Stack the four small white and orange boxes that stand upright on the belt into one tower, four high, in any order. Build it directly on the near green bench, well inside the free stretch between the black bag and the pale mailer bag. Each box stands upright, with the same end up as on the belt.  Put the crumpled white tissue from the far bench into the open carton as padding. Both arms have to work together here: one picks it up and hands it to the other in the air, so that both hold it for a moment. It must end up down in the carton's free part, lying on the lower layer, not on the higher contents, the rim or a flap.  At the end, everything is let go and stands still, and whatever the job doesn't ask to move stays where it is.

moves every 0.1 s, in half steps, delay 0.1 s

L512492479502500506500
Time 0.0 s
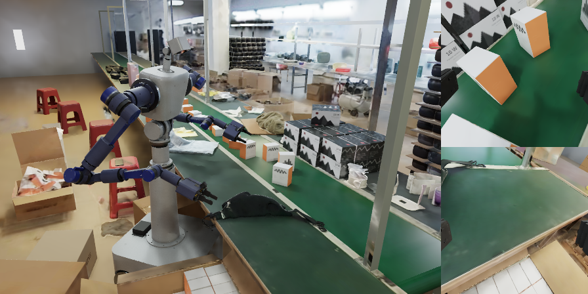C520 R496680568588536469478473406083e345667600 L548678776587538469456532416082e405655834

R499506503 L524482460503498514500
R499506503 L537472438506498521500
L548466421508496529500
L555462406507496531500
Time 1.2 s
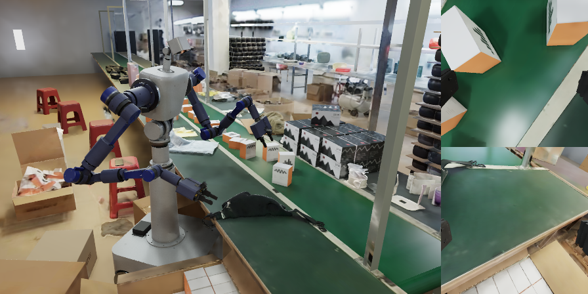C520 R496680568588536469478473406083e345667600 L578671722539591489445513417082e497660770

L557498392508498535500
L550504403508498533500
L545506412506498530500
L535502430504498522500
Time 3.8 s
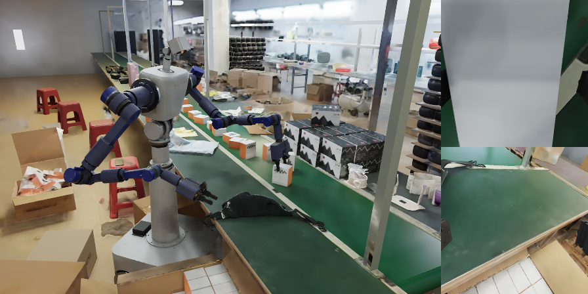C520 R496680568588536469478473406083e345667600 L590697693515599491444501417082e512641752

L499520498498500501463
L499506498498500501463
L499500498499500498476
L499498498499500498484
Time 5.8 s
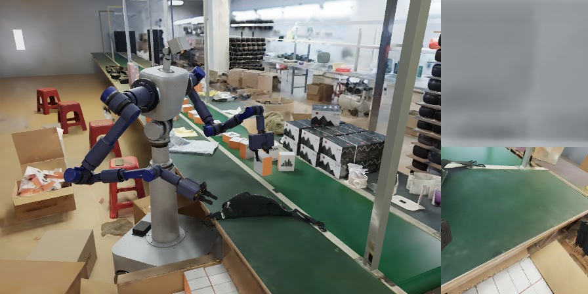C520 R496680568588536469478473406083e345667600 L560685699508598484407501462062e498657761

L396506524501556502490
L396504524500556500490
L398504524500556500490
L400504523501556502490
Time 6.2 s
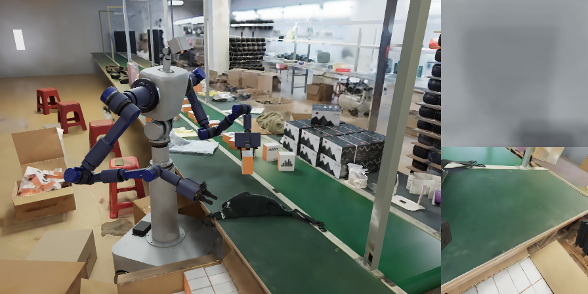C520 R496680568588536469478473406083e345667600 L535686705499598482401501511062e488665769

L404516524503544501490
L408530522500534500490
L441542515500518500490e473522548
L471548508e486514543
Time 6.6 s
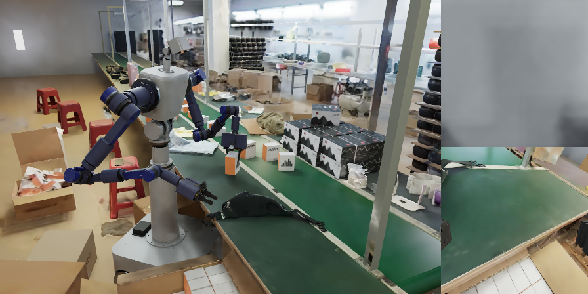C520 R496680568588536469478473406083e345667600 L517691709494598484407500537062e480670776

L489528504
L497508503
L500500500
hold
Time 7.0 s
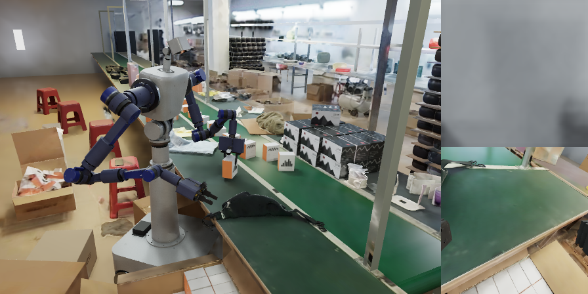C520 R496680568588536469478473406083e345667600 L516695710494599485407500537062e479672781

hold
L503508501
L503518503501502502490
L501518504
L499514503
L498508501500500500521
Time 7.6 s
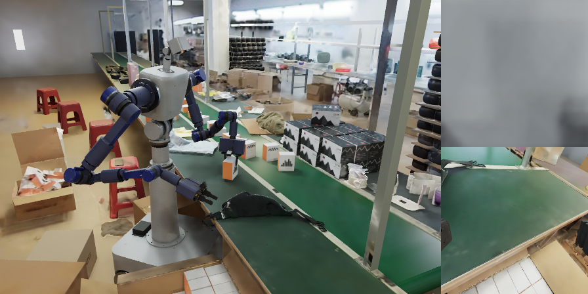C520 R496680568588536469478473406083e345667600 L516698710494599485407500537062e479672782

L500502500500500500521
L500500500500500500513e510500509
Le510500509
hold
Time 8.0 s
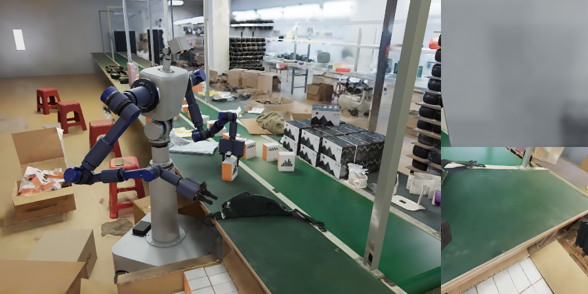C520 R496680568588536469478473406083e345667600 L516699711493599485407499537082e479672783

hold
hold
L500468500
L501436502
L514406503500512500500
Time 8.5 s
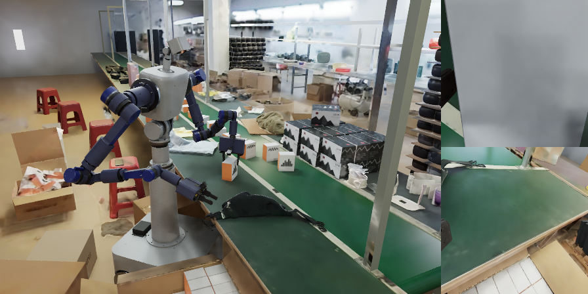C520 R496680568588536469478473406083e345667600 L516693711494599485407500537082e484670781

L526388508502524499500
L570418524504536494500e616450497
L606454536504544494500e634444541
L622470545504544494500
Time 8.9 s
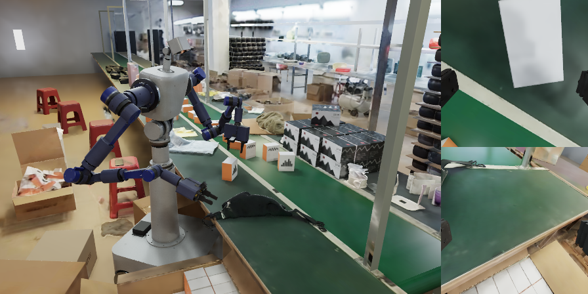C520 R496680568588536469478473406083e345667600 L529676716491599489420500560082e501661779

L628480548504544494500
L626484548504544494500e601430562
L626482548506544494500e595422564
L624484549506544494500
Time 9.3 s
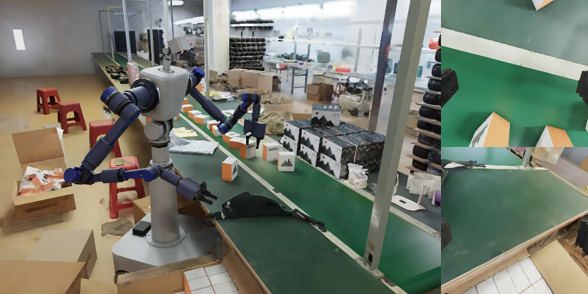C520 R496680568588536469478473406083e345667600 L552673724492600495443500582082e521650789

L624486549502544493500
L623492547502544493500
L625496547502544493500
L615508542502542493500
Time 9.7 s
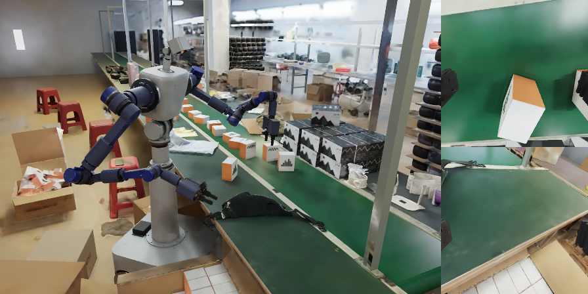C520 R496680568588536469478473406083e345667600 L582671736496600499481500598082e534635797

L606518541502538493500
L579520531501526496500
L552522522499516498500
L526512512499508498500
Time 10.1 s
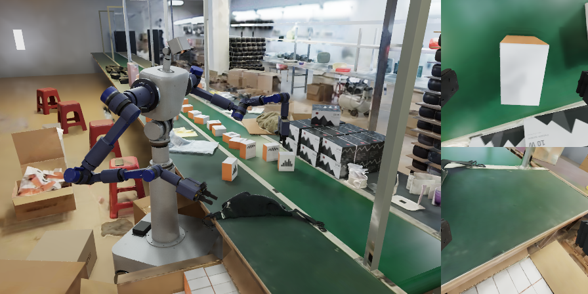C520 R496680568588536469478473406083e345667600 L600675743500600500503500600082e539627799

L507502502
hold
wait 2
L511522502
L525546506
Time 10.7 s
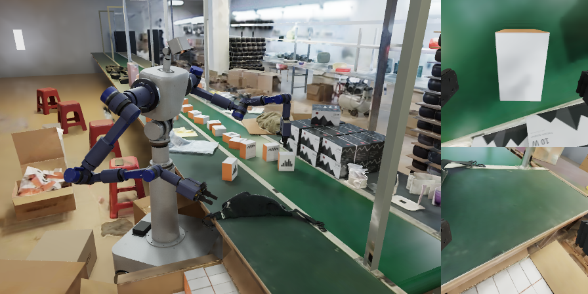C520 R496680568588536469478473406083e345667600 L602677743500600500503500600082e539627798

L527564505
L525574504
L513572502
L503566501
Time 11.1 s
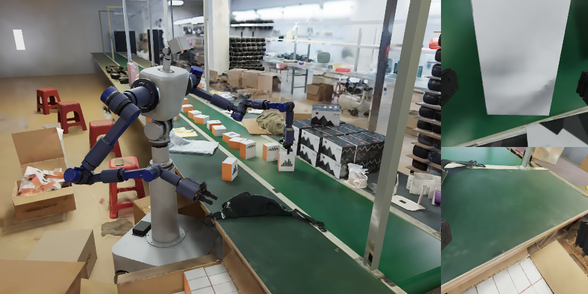C520 R496680568588536469478473406083e345667600 L607692744500600500503500600082e538629796

L498552501
L498538501
L500520500500502500463
L500508500500502500463
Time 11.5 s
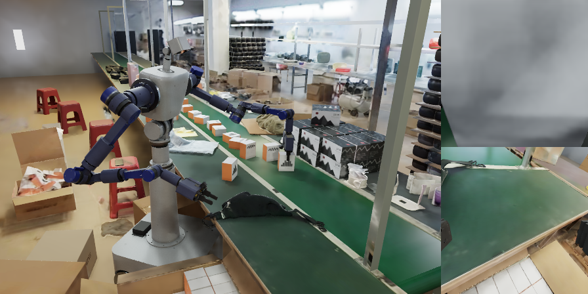C520 R496680568588536469478473406083e345667600 L607700744500600500503500600076e536631795

L500502500500500500476
L500502500500500500484
L500502500500500500484
L500500500500500500484
L497474499
L497446499
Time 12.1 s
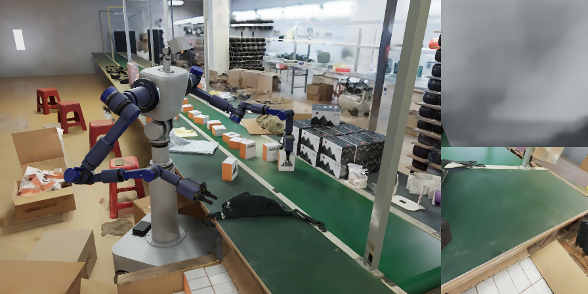C520 R496680568588536469478473406083e345667600 L606699744500600501504499600062e536631795

L476422492500490500490
L454410485500478500490
L425424476500468500490
L402440463500460500490
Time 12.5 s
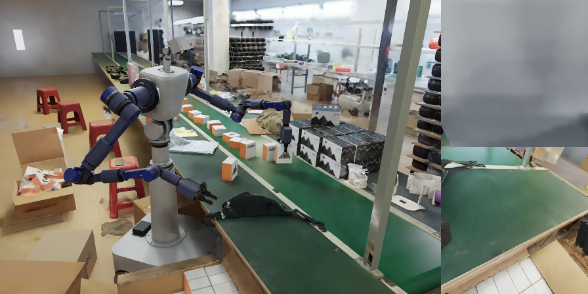C520 R496680568588536469478473406083e345667600 L597681740501600500487500599062e536632797

L392448460500458500490
L390452461501458502490
L392452458500458500490
L392452458500458500490
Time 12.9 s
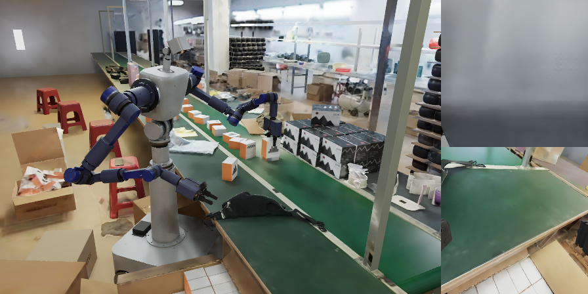C520 R496680568588536469478473406083e345667600 L574670731500600501454500589062e531638794

L389454457498458501490
L387458458500458500490
L386466456500458500490e477514455
L384470454500460500490e479510454
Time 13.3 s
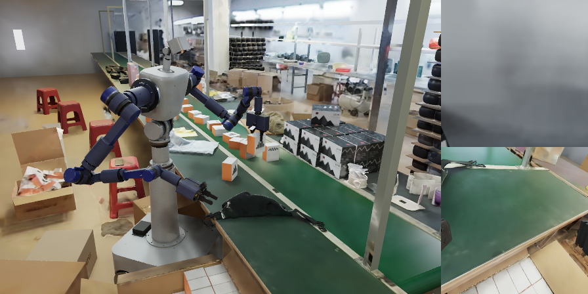C520 R496680568588536469478473406083e345667600 L549661722500600500426500567062e525644783

L385480456500460500490
L382490455500458500490
L390510461500466500490e481508477
L404526464500478500490e474516482
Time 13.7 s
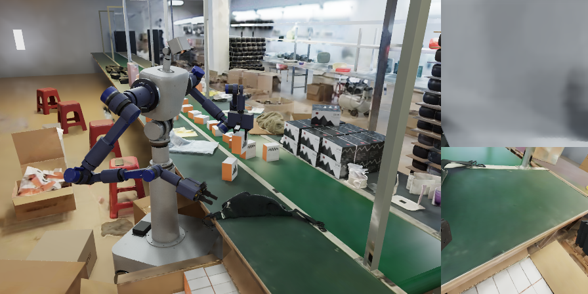C520 R496680568588536469478473406083e345667600 L525659713501600501409500541062e519647775

L441540479501490502490
L471548491
L489528498e508502523
L497506499e516492515
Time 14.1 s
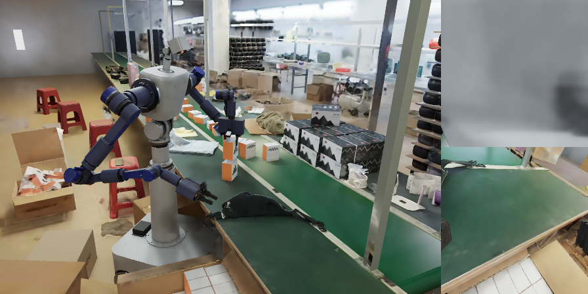C520 R496680568588536469478473406083e345667600 L516666710500600501407499537062e516650774

hold
hold
hold
L500512500
L500522500
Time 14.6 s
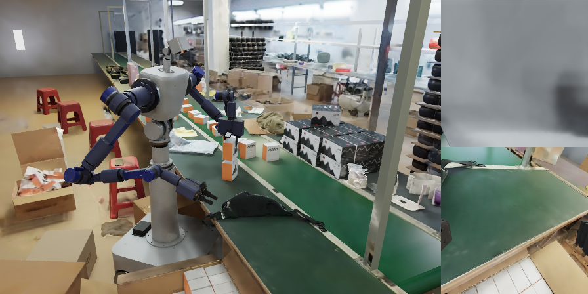C520 R496680568588536469478473406083e345667600 L516667709500600501407499537062e519648777

L500520500e525486527
L501514502e534476530
L501506502499500498521
L500502500499498498521
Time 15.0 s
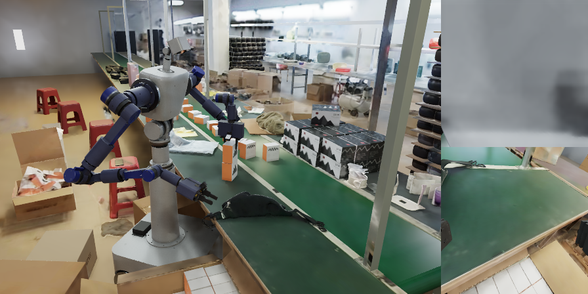C520 R496680568588536469478473406083e345667600 L516671710500600501407500537069e522646781

L500502500500500500513e517484511
Le517484511
hold
hold
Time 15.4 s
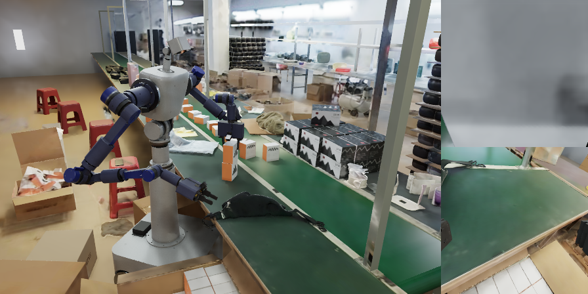C520 R496680568588536469478473406083e345667600 L516671710500600500407500537082e524644781

hold
L500468500
L500436500
L510410509498506501500e548434487
L519394519500514500500e563414499
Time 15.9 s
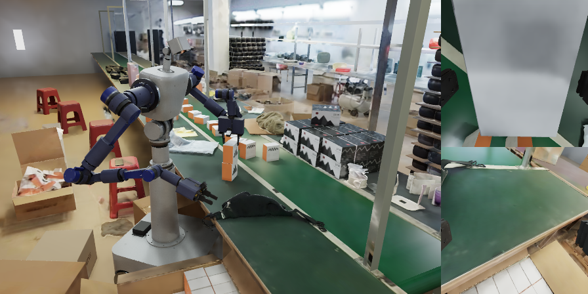C520 R496680568588536469478473406083e345667600 L516662710500600500407499538082e526641780

L555438553499520498500
L578494582499526498500
L588520596500526500500e533474635
L588526596500524500500e526468639
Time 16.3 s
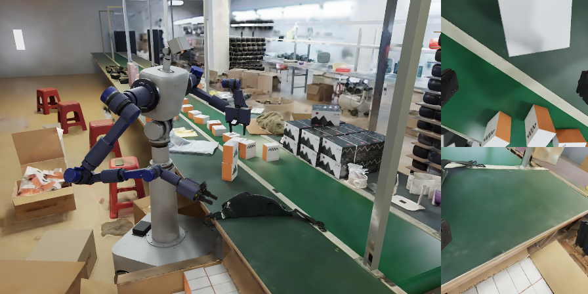C520 R496680568588536469478473406083e345667600 L530653725500600500417500556082e536630795

L588528598502522499500
L586528597502524499500
L585528595500526500500
L586528597500524500500e484482603
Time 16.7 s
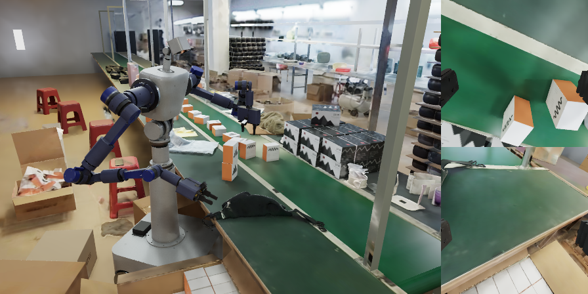C520 R496680568588536469478473406083e345667600 L546658743500600500430500571082e537627818

L586530597500524500500e481480594
L586528597500524500500
L582532594500524500500
L583536596502526499500
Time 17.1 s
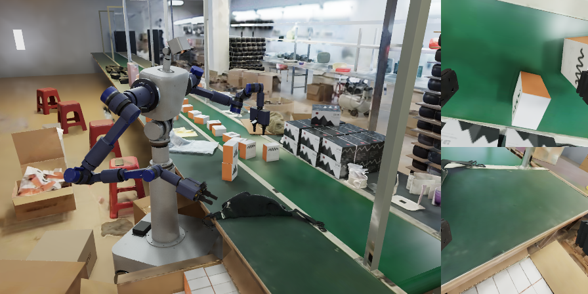C520 R496680568588536469478473406083e345667600 L567665765500600500449500586082e532623838

L575538586502524499500
L569540579500520500500
L551534558500514500500e486506520
L536528542500508500500e490510508
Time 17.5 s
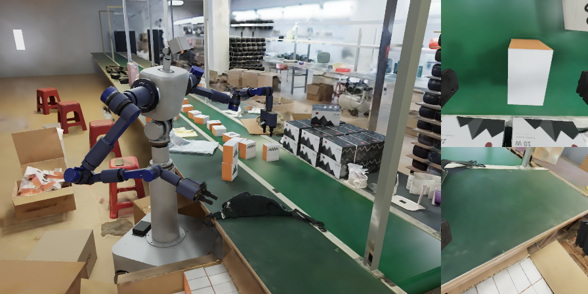C520 R496680568588536469478473406083e345667600 L581673781500600500462500592082e529622846

L518516521
L502504506
hold
hold
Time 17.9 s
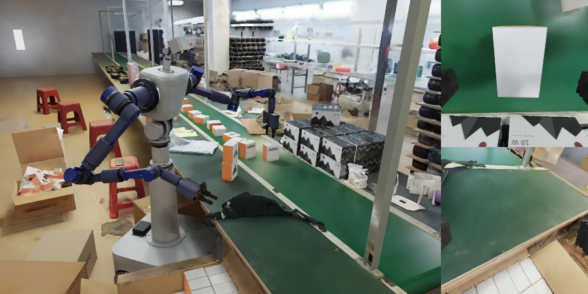C520 R496680568588536469478473406083e345667600 L584676785500600500465500594082e527623847

hold
L510524503
L518548508
L517566511500502500500
L516576509
L508572506
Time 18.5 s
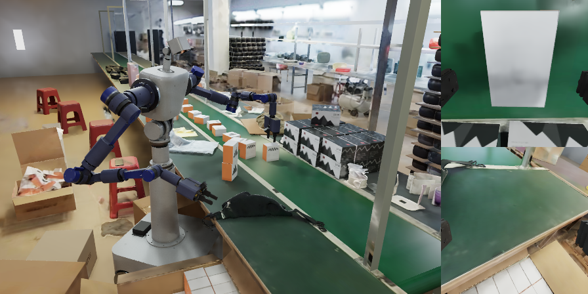C520 R496680568588536469478473406083e345667600 L588688787500600500465500594082e526626847

L499566503
L498550501
L497538499
L497522499501500502463
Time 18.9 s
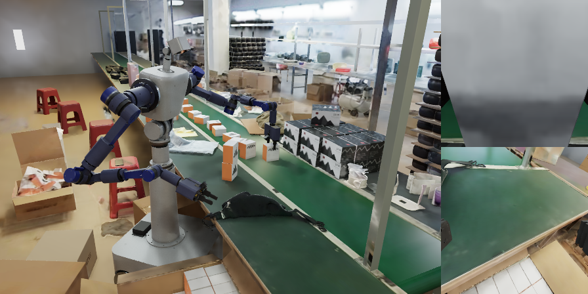C520 R496680568588536469478473406083e345667600 L588699787500600500465500594082e524629846

L498508501501500502463
L500502500500500500476
L500500500500502500484
L500500500500502500484
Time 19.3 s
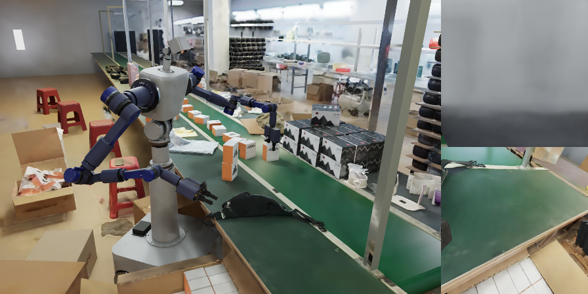C520 R496680568588536469478473406083e345667600 L588701787500600500465500594062e524630846

L500500500500500500484
L500474500
L499450498
L488422485500494500490
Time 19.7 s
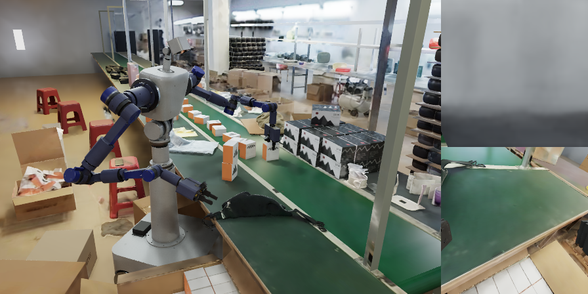C520 R496680568588536469478473406083e345667600 L588696787499600500466500594062e525628846

L479406476500490500490
L460408455499486498490
L444416439499478498490
L438422433500478500490
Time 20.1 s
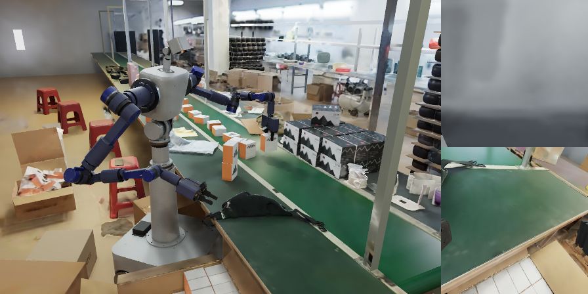C520 R496680568588536469478473406083e345667600 L579677778500600500453500588062e528626843

L436424429500478500490e522510450
L436426427500478500490e525508440
L434428428500478500490
L436424429500478500490
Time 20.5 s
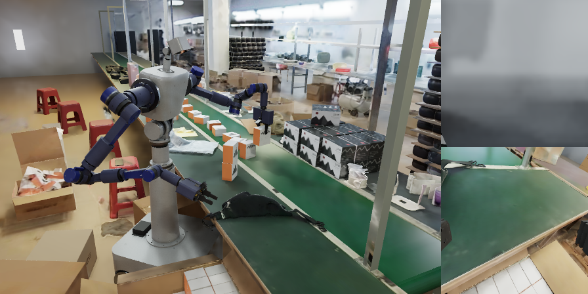C520 R496680568588536469478473406083e345667600 L567663765500600500439500579062e532626834

L436424427500480500490
L436426427500480500490
L436426427500478500490e538446435
L433428424499478498490e539432437
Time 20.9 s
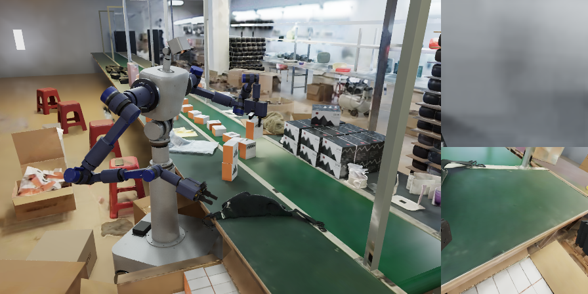C520 R496680568588536469478473406083e345667600 L550645747499600501424499565062e540621816

L431432425499480498490
L427444420500480500490
L423456415500478500490e519438417
L420472412500480500490e515434422
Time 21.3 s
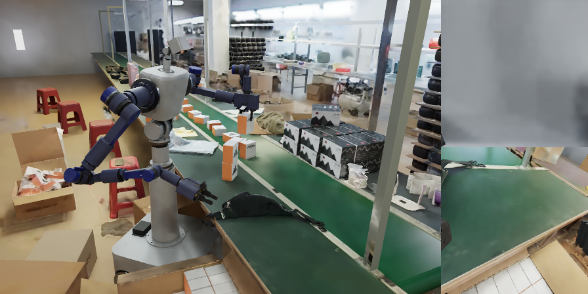C520 R496680568588536469478473406083e345667600 L535633729499600500413499549062e545610799

L420484412500478500490
L424506419499484498490
L432526429499490498490e492484435
L457538456e496492470
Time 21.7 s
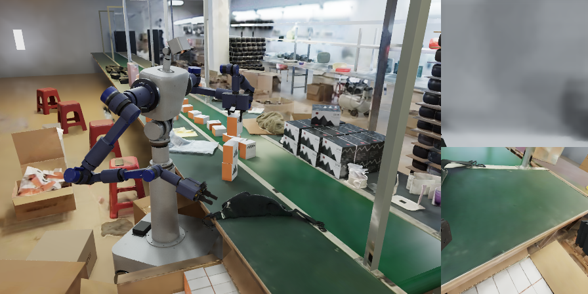C520 R496680568588536469478473406083e345667600 L519634712500600500407500537062e546603785

L482544481
L494526494
L497506499
hold
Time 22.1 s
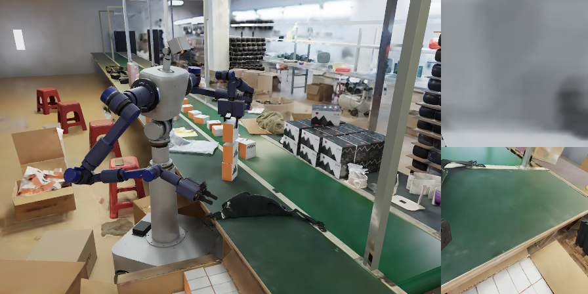C520 R496680568588536469478473406083e345667600 L516639710500600500407500537062e545604782

hold
L500512500
L500522500
L500520500
L500514500
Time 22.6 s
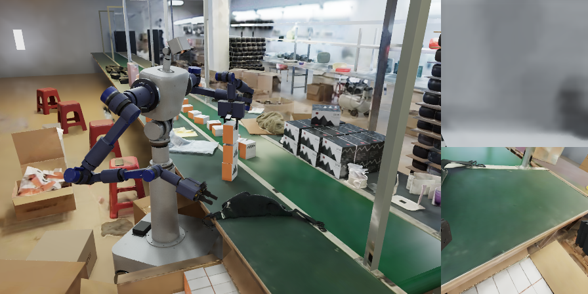C520 R496680568588536469478473406083e345667600 L516642710500600500407500537062e545605782

L500508500501500502521
L500504500501500502521
L500500500500500500513e503490503
Le503490503
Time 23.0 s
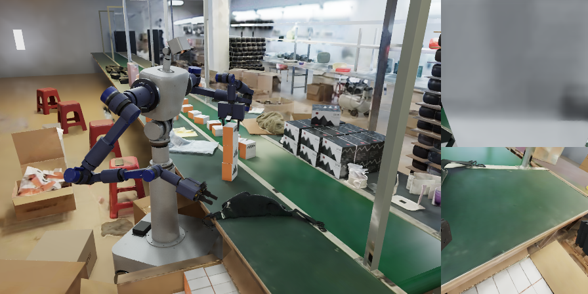C520 R496680568588536469478473406083e345667600 L516643709500600500407500537082e545606783

hold
hold
hold
L500472500
L500442500
